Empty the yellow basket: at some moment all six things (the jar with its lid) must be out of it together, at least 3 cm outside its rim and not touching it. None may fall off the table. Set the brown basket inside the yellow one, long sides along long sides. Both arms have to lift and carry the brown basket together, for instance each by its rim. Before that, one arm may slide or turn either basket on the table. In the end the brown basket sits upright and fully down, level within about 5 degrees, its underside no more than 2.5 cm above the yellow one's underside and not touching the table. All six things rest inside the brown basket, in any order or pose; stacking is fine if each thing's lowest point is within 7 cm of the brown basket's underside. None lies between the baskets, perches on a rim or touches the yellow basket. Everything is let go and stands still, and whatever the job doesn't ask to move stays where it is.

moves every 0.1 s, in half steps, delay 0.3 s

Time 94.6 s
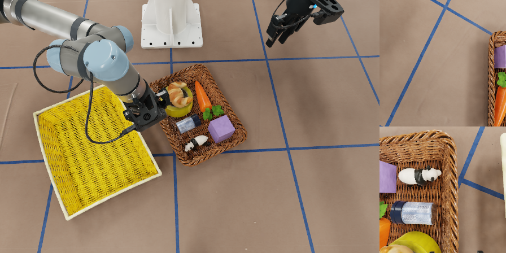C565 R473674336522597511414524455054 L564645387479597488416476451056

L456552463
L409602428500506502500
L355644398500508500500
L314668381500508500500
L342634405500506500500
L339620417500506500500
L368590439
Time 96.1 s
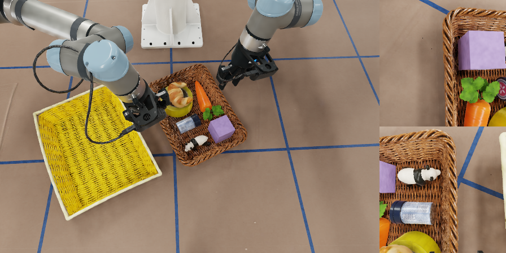C565 R473675336521597511414524455054 L531674366478597489414476455056

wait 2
R504512500500500500491 L496514498498500500491
R506522500500500500491 L494524496498500500491
R510532501502500500491 L492534493498500500491
R510530501 L492532493
R514532501 L492536493
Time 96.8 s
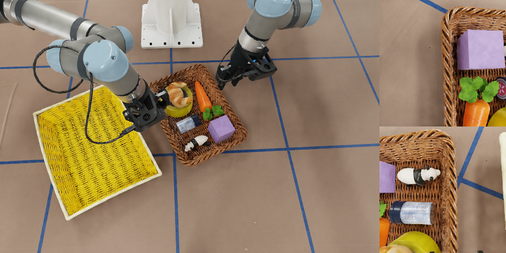C565 R473675336521597511414524455054 L530675366478597489414476455055

R514532503 L492538493
R516536503 L490538493
R514536503 L490540495
R514534503 L490538495
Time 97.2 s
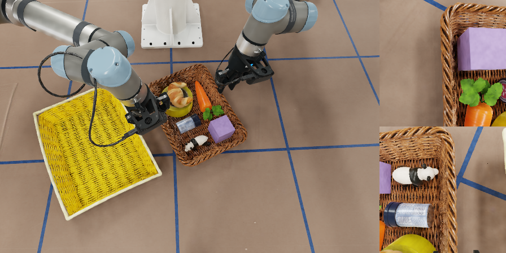C565 R473679336521597512414524455046 L530678365479597488414476455046

R512528503 L492532495
R512526505 L494528496
R512524505 L494526496
R512522505 L494526496
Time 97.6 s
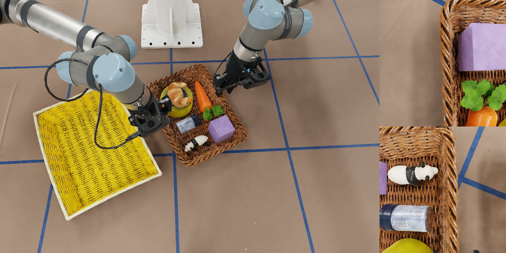C565 R475684336521597512414524455046 L528684364479597488414476455046

R512520503 L494524498
R510514503 L496518498
R508508501500500500460 L498512500500500500460
R506504500500500500460 L498506500500500500460
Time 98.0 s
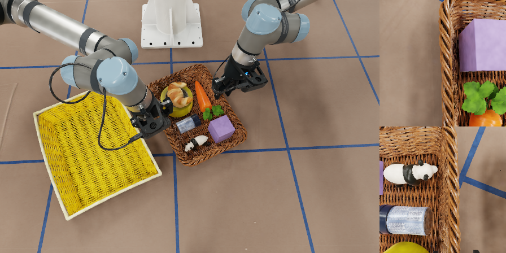C565 R475687337521597512414524455046 L528687364479597488414476455046

R506500500500500500460 L500504500500500500460
R506498500
R506498500498500498462 L500502500500500500469
R506498500498500498477 L500500500500500500484
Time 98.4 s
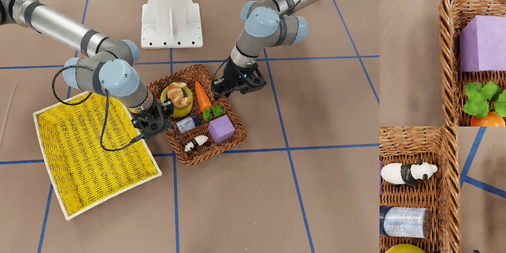C565 R476689337521597512414524455041 L527689364479597488414476455038

R508496503500500498484 L498500500500500500484
R508496505500500498484 L498500500500500500484
R508490505500500498484 L498494500
R508484505 L498488500
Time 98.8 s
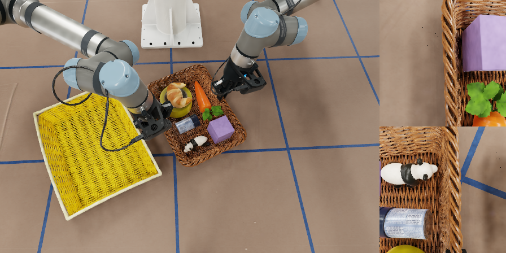C565 R476689336521597511414524455016 L527689364479597488414476455016

R508468505 L498472500
R506454504 L498456500
R506456502 L498458498
R506464502 L498466496
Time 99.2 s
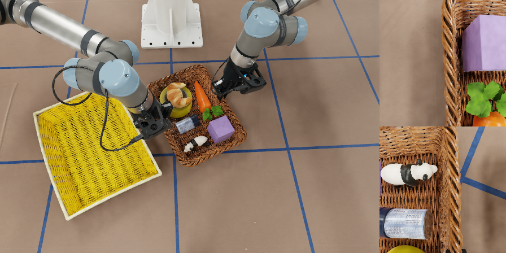C565 R476689336521597511414524456016 L528689364479597489414476455016

R506476502 L498476498
R506484502 L498486498
R508488503 L498490498
R508492503 L498492498
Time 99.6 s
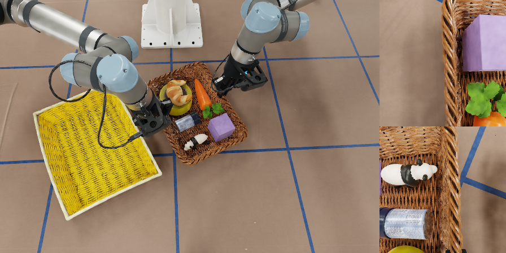C565 R476685337521597511413524456016 L527685364479597489414476455016

R508492503 L498494498
R508492503 L498494498
R496474498 L490476493
R484458493 L483458491
R463424485 L463424483
R447396480 L445396476
R424372471 L424372469
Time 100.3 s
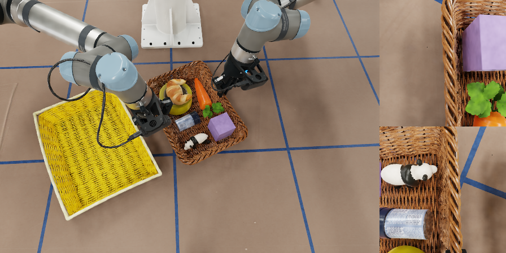C565 R476684337521597511413524456016 L527684364479597489414476455016

R408358464 L406356464
R426386471 L424384471
R412390464500498500490 L410388466
R399394459 L396392463
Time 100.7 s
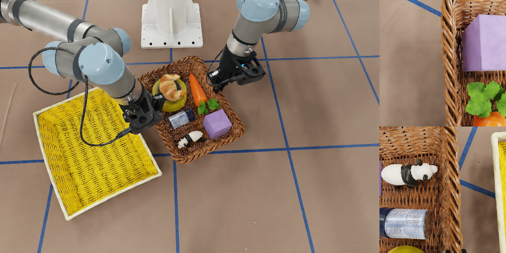C565 R469673334521597511414524456016 L521673362479597489414476455016

R406418462 L402416465
R416442466 L414440468
R432466473 L430464473
R443482478500498498490 L441482478500498500490
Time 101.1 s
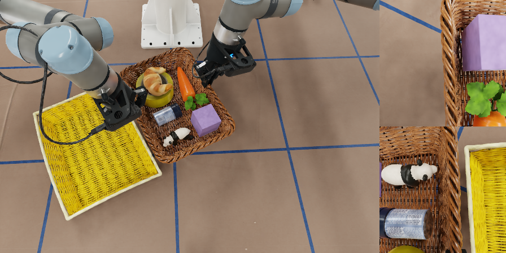C565 R459659330521597512414524455016 L510660358479597489414476455016

R449492481 L447490478
R451496481 L451494481
R453498481 L453498483
R455498481 L453500483
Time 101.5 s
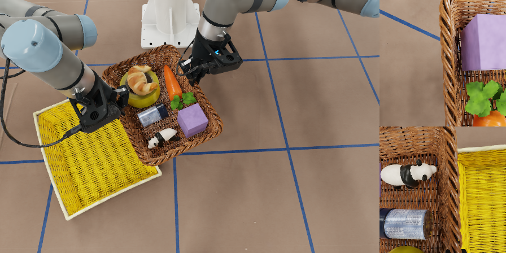C565 R450654326521597512414524455016 L502654355479597489414476455016

R455500481 L455502483
R455502481 L455504483
R455504481 L455506483
R455506481 L453508483
